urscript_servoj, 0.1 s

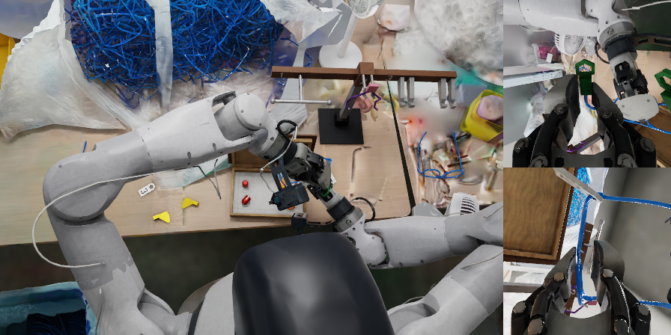R joints -162 44 111 -129 -150 31 69, 392 -74 177, 72 67 19, -42 20 88, 17. L joints -29 -66 26 -94 77 -18 48, 325 -101 285, -33 -76 -55, -9 61 -79, 12. Camera 45 54 1144, 34 0 -94, 2 -100 0
servoj([-2.8333, 0.7678, 1.9334, -2.2561, -2.6160, 0.5342, 1.2043]) # right
rq_move(221) # right
servoj([-0.5059, -1.1446, 0.4460, -1.6440, 1.3438, -0.3101, 0.8403]) # left
rq_move(230) # left

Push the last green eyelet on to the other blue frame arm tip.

rq_move(255) # right
servoj([-0.4915, -1.1629, 0.4503, -1.6045, 1.3405, -0.3186, 0.8627]) # left
rq_move(255) # left
